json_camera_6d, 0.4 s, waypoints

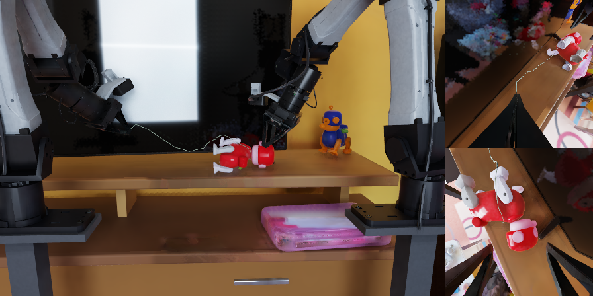R 120 -22 866, -44 84 31, 36 -15 92, 85. L -233 -45 841, 55 45 70, 74 13 -66, 0. Camera 232, 0 -98 -21
{"right": {"position": [0.120, -0.022, 0.866], "rotation": [-0.824, -0.514, 0.237, 0.359, -0.151, 0.921], "gripper": 0.085}, "left": {"position": [-0.233, -0.045, 0.841], "rotation": [0.393, -0.882, 0.258, 0.735, 0.133, -0.665], "gripper": 0.000}}

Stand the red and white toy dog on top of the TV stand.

{"right": {"position": [0.126, -0.024, 0.864], "rotation": [-0.762, -0.603, 0.236, 0.357, -0.086, 0.930], "gripper": 0.086}, "left": {"position": [-0.232, -0.045, 0.841], "rotation": [0.390, -0.885, 0.256, 0.737, 0.133, -0.663], "gripper": 0.000}}
